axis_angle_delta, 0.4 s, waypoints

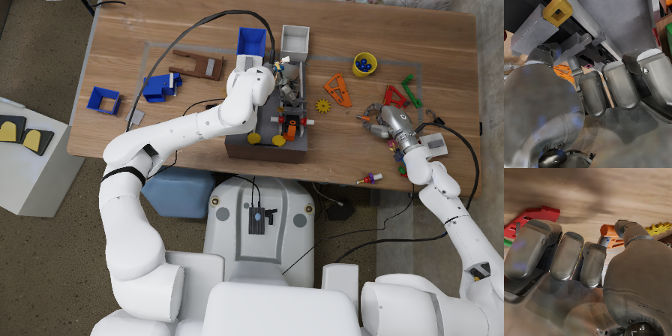R 515 -308 37, 21 45 -87, -93 36 -4, 9, tips -55 -152 232, -55 -170 234, -29 -143 139, -8 -144 134, 11 -149 126. L 499 -52 169, -32 -21 -92, 94 5 -34, 12, tips -60 156 217, -60 178 219, -33 153 124, -12 156 120, 8 161 112. Camera 107 43 1037, 20 2 -98, 8 -100 0

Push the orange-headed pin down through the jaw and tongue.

right position: -0.2 0.8 4.5; rotation: -0.49 -0.34 0.80 3.2; gripper: 0.0
left position: -0.2 -0.2 -0.1; rotation: -0.02 0.55 -0.83 0.5; gripper: 0.0; thumb: 0.0 0.0 0.0; index: 0.0 0.0 0.0
